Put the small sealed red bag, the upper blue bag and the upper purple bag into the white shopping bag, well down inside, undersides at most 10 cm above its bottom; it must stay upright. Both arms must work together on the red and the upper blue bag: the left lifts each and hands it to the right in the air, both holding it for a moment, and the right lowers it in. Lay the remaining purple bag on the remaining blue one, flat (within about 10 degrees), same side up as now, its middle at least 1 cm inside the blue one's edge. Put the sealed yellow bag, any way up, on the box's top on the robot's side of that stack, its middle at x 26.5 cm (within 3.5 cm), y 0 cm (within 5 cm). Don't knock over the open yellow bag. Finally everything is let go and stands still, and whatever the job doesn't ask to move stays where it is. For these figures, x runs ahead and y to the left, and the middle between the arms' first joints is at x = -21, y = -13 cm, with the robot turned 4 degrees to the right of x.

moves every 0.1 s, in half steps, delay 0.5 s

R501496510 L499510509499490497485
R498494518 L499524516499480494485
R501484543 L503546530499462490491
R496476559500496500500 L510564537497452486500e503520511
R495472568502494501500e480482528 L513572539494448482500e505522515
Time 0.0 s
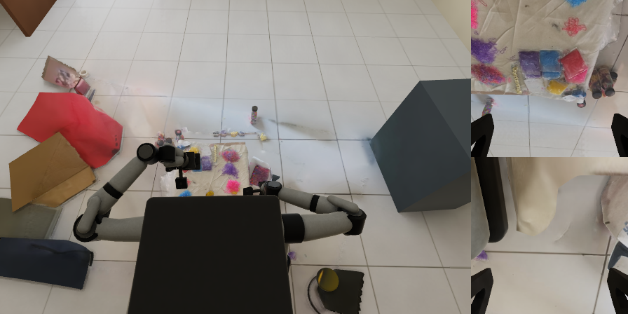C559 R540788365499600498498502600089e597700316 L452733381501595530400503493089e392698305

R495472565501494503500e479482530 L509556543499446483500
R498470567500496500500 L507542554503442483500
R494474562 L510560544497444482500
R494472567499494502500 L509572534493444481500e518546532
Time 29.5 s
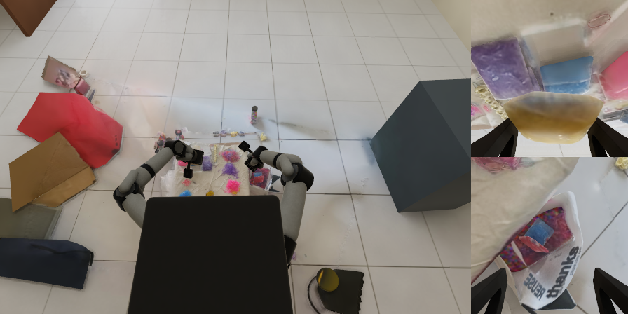C559 R528781417498591541558468575067e551677341 L455782415508593535401503515052e411703332

R455480489500432474500e494484491 L480564487497492505490
R457482490500438477500 L483548494498492503490
R465482492500442477500 L485532498498492503490
R476488492499458483500 L488522497496494502490
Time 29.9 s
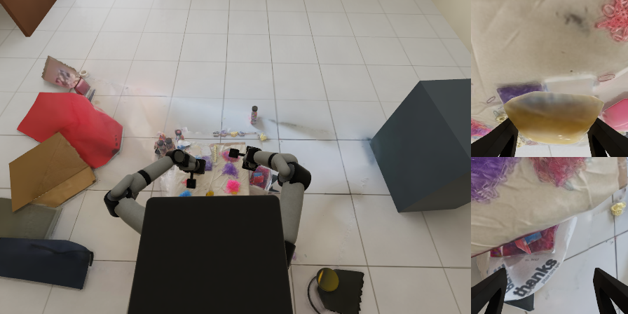C559 R522777416497592540516461591067e548674339 L456785405505595532400503509052e408700327

R482496491497474489500e512500500 L488520497496494502490
R501500498499488494500e520506503 L486516496498494503490
R504504498 L487514494499494502490
R507510493 L487510494497494501490
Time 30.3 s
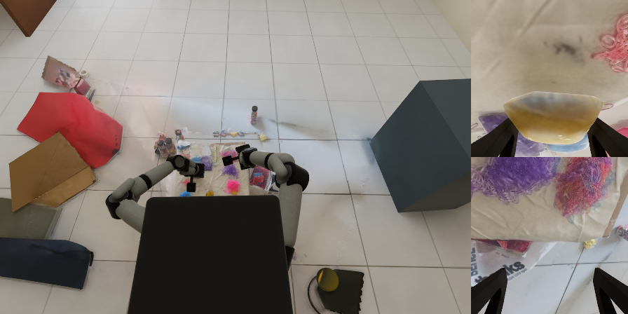C559 R513773415496592539467462586067e546670337 L454793404503595532400501507052e407705327

R505510492 L489510495497494501490
R506508494 L488512493496494502490
R506508494 L488510493496494502490
R503506495 L489508495
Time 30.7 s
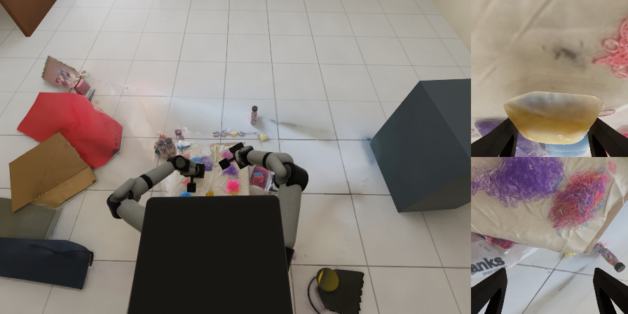C559 R509771415495592539449464579067e545669336 L454794404503595532400500507052e407706328

R502504497 L492502502
L495498504
hold
hold
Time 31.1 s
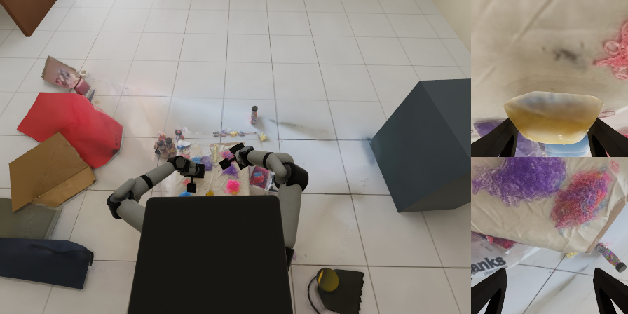C559 R510771414496592538449465579067e545669337 L454796403503595531400501506052e407706328

hold
hold
hold
hold
